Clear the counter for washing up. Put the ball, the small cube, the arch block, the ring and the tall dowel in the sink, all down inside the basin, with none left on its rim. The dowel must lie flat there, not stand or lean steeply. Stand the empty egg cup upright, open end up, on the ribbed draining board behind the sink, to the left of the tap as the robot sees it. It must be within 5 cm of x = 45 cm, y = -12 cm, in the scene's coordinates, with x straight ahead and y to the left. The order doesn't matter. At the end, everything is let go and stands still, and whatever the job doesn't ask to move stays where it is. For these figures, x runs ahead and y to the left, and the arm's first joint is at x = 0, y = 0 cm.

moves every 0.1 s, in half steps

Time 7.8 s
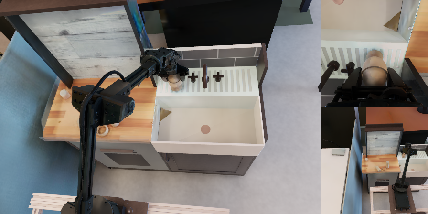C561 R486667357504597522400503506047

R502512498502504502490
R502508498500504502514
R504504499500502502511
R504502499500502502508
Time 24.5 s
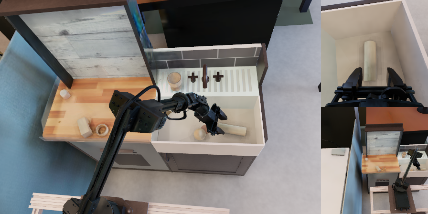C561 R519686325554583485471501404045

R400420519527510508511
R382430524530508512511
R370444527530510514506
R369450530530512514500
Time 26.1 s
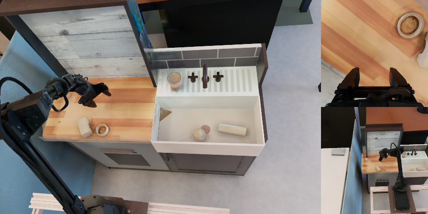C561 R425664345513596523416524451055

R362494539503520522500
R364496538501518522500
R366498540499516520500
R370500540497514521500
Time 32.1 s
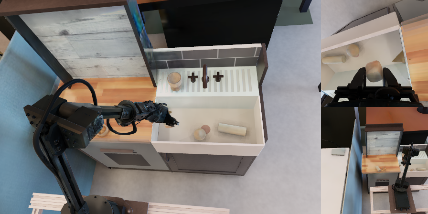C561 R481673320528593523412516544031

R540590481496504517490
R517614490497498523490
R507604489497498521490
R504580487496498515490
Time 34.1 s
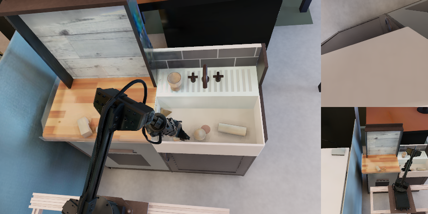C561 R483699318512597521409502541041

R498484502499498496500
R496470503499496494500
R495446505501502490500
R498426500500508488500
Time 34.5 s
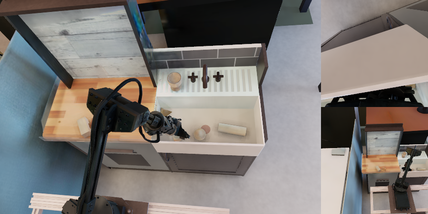C561 R484695318514597521409505541041

R495402505502512484500
R491386505501518480500
R467394508502518486515
R443410510505518491515
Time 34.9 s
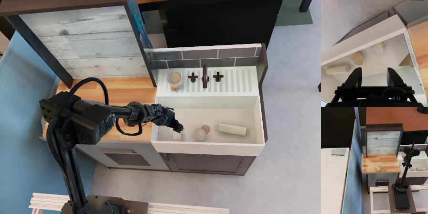C561 R481674317528594517417515554051

R406436506502518502509
R382454506501518510500
R366472506496514517500
R359482505493514521500
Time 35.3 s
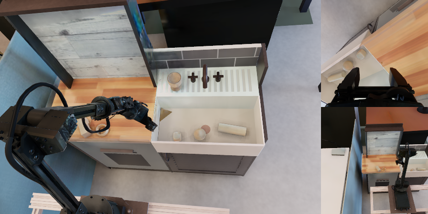C561 R460666317522597511427509567055

R357492505491512523500
R359498503489510524500
R363502504487508522500
R369508499485506520500
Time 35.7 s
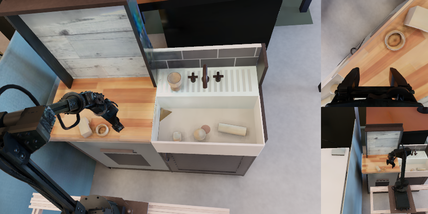C561 R437665318508600504433502574055

R395516498488502516500
R422526492489500510500
R459530493493500505500
R481530496498500502500
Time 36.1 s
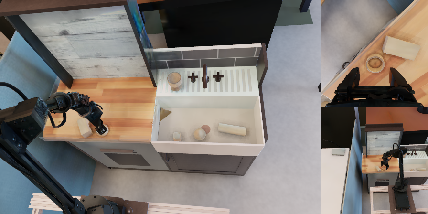C561 R422669318500600498434501575055

R494520497
R496508497
R496504497
R496504497
R496502497
R496502497
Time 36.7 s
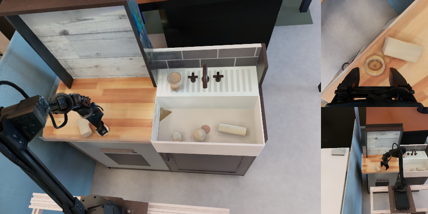C561 R422670318500600498434502575055

R497502496
hold
hold
hold
R498510498
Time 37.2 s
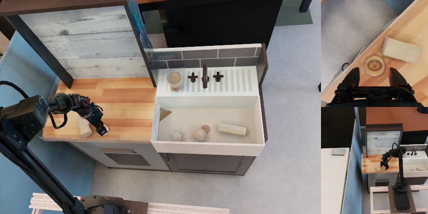C561 R421670318500600498435501576055

R496520499
R498516498
R499514496
R500514498
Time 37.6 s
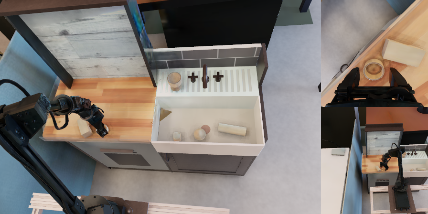C561 R421674318500600499435501576055

R500516498
R500514498
R500514498
R500512498
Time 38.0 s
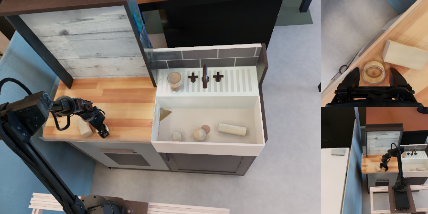C561 R421676318500600499435501576055

R499510496
R499506496
R500504498498498500475
R500504498498498500475
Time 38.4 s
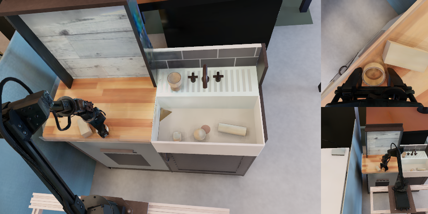C561 R421677318500600499435501576046

R502502498498500500485
R502500498498500500492
R502500498498500498492
R502500498498500498492
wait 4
R500486498
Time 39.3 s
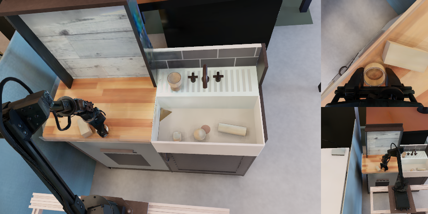C561 R420677318499600498435501576039

R500474498
R514460500500496502490
R527446506502492502490
R558450512504490501490
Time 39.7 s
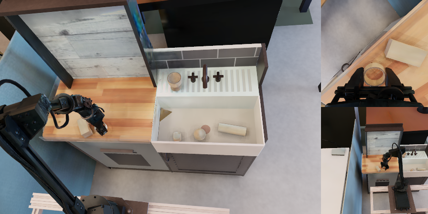C561 R422672318500600496432503573039

R589460516504488503490
R619476516502484502490
R636488518502482500490
R644496519502482500490
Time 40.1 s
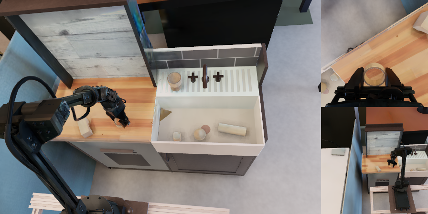C561 R444667322499600498418500557039

R646502521502480502490
R647512515502476500490
R647520511500478500490
R644530509498478498490
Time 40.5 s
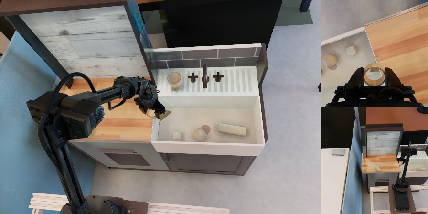C561 R471669327499600500407500537039

R642540507498476498490
R630560503498476500490
R619574500498478500490
R588596494496480501490
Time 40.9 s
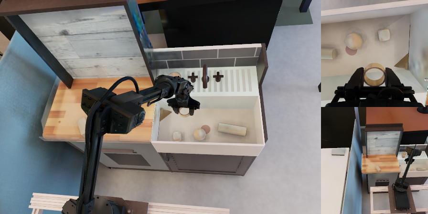C561 R494680331501600501401501517039

R561610490494482501490
R531596490494486501490
R513576492498490500490
R506548497
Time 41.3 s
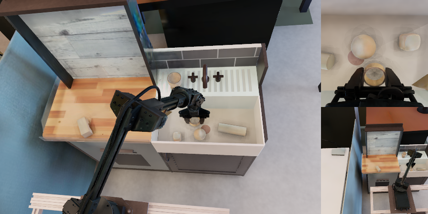C561 R499697330500600497400500508039

R504532497
R506518497
R504512499
R504506499500500498518
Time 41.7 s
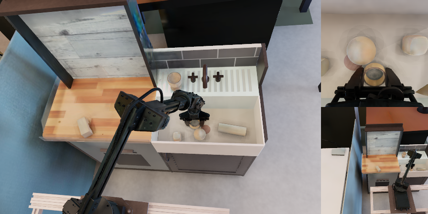C561 R499700330500600497400500508039

R506500501500500498518
R506500499500500498513
R506500499
R504498499
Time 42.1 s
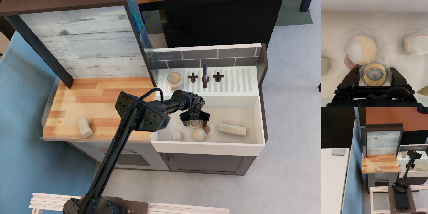C561 R500701330500600497400500507055

R504498499
R504498499
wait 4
R502482500
R500462500
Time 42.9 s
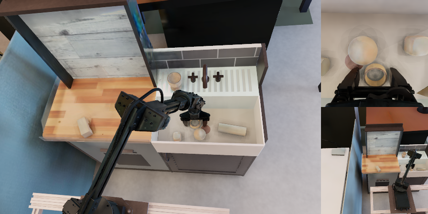C561 R500701330500600497400501507056

R497436496500498502500
R500412500502494500500
R472394502502490500500
R442384506502486500500
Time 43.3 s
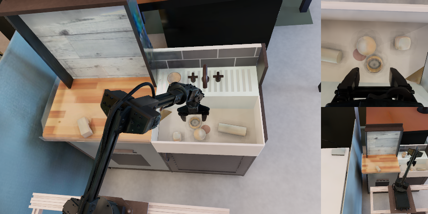C561 R498684329501600497400501504056

R409396502500482500500
R383412503502478500500
R365434498502474500500
R356450497502474502500
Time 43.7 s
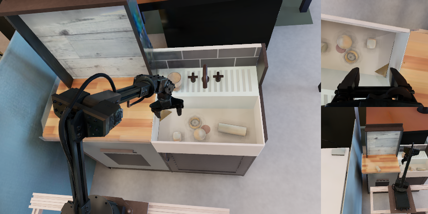C561 R477670327501600496401500490056

R352462494502474502500
R352468496504474499500
R348474494502472502500
R348480492502472502500
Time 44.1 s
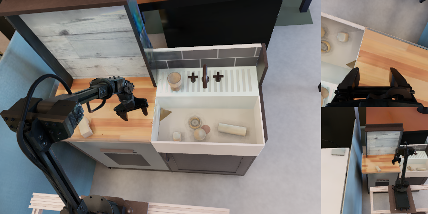C561 R452665327502600497403501475056

R345484488500474502500
R345488484500474502500
R347496484498474502500
R348502480498476500500
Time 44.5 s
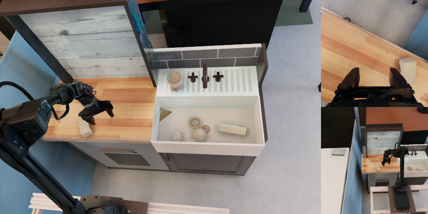C561 R425663326502600499407502463056

R375508482498480500500
R397514482496482501500
R442524486496490501500
R473530494
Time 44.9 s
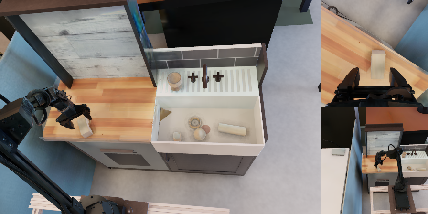C561 R410665325503600499411502454056

R491520495
R496510499
R494502499
R496502499
R496502497
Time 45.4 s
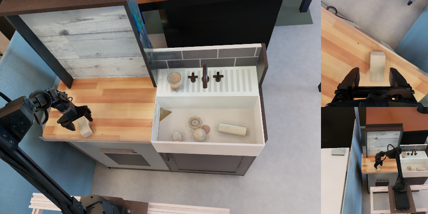C561 R409667325503600498411502454056

R496502497
R496500499
hold
hold
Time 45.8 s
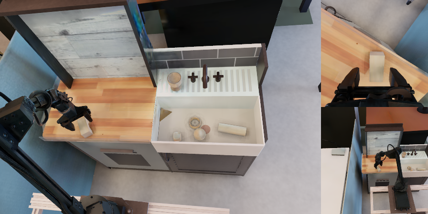C561 R409667325502600498411501455056

hold
R497514494
R497526492
R497522490
R499520492
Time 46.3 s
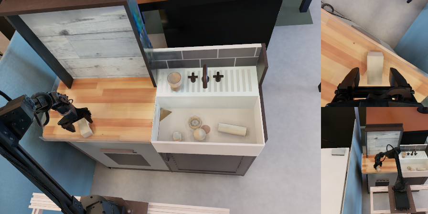C561 R408670325502600499411501454056

R499520496
R499522496
R500518498
R500518498
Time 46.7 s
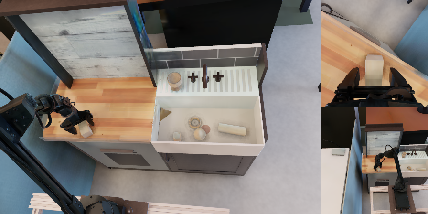C561 R408674324502600498411501454056

R500516500
R502516498
R500510500
R500504500500500500463
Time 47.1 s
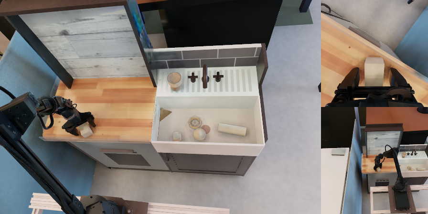C561 R408676324502600497411501454056

R500502500500500500463
R500500500502500502475
R500500500500500500490
R500500500500500500490
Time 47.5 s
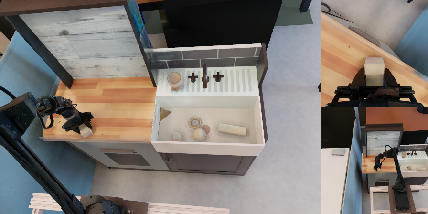C561 R408676324502600498411501454029

R502500498500500500490
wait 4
R500486500
R500472498
R510452501500502500490
R521436503500506500490
R548434510500512502490
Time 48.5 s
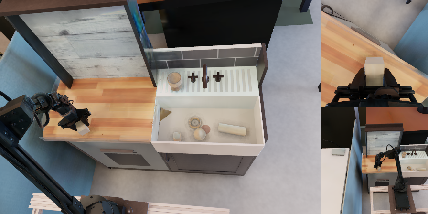C561 R409669324502600498410501456029

R574438512500516502490
R609456518500522500490
R632470519500526500490
R646486519500530498490
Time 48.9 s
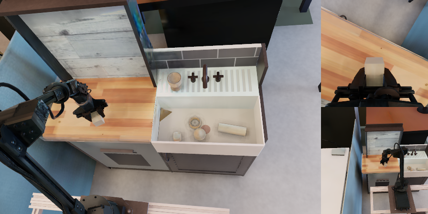C561 R428662327500600498406500467029

R650494518500532498490
R649502516498530500490
R649510514498532498490
R649518514498532498490
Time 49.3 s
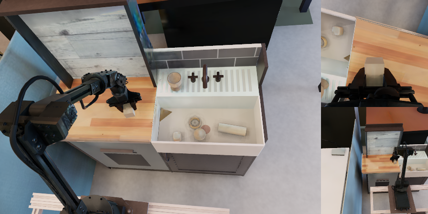C561 R454661331500600501401500485029

R648526508496530499490
R644540507496528499490
R636552504494524499490
R600572497494520501490
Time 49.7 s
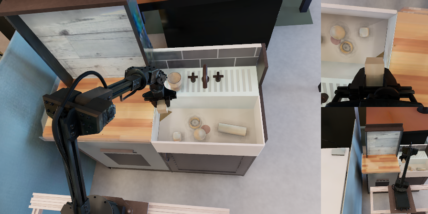C561 R478669334500600500400500502029

R570584493494516501490
R535606487494508501490
R515622490
R502606488494498501490
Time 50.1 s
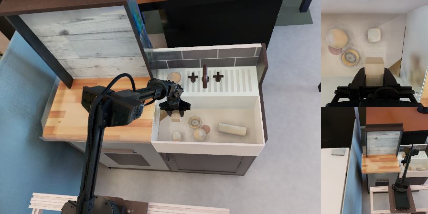C561 R485685334500600500400500508029

R501582490494496501490
R501552494
R503534496
R503520496
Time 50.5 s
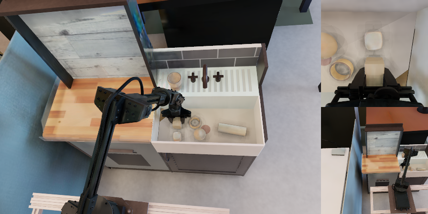C561 R484698333499600498400499508029

R502514498
R504506499498498498514
R504504497498498498514
R504500497498498498510
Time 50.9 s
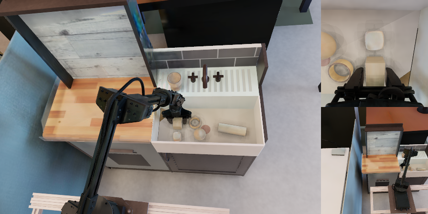C561 R485699333500600498400500508041

R503500496
R501502496
R504500497
R502500498
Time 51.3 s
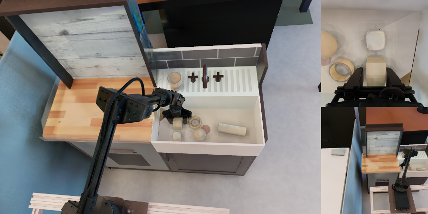C561 R485699333500600498400501507041

hold
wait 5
R500480500
R500458500
R498428500
